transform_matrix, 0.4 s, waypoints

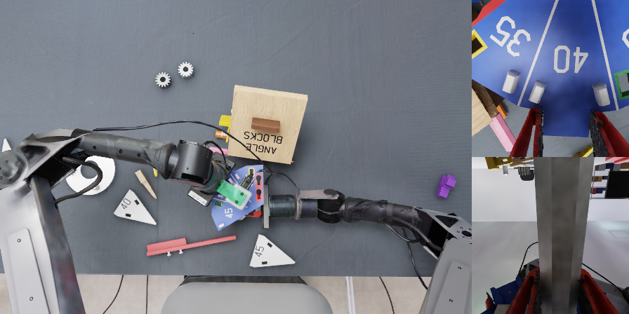R 263 12 105, 2 100 3, -100 2 0, 24. L 316 51 162, -10 -13 -99, -82 57 0, 34. Camera 279 0 995, 11 1 -99, -2 -100 -1
right matrix: 0.003 -1.000 0.019 0.263 0.025 0.019 0.999 0.012 -1.000 -0.003 0.025 0.105; gripper: 0.024
left matrix: -0.561 -0.822 -0.096 0.316 -0.811 0.569 -0.134 0.051 0.165 0.003 -0.986 0.162; gripper: 0.034

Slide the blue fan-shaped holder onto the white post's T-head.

right matrix: 0.000 -0.999 0.032 0.264 0.005 0.032 0.999 0.010 -1.000 0.000 0.005 0.103; gripper: 0.000
left matrix: -0.562 -0.821 -0.102 0.307 -0.811 0.571 -0.127 0.052 0.163 0.012 -0.987 0.161; gripper: 0.000
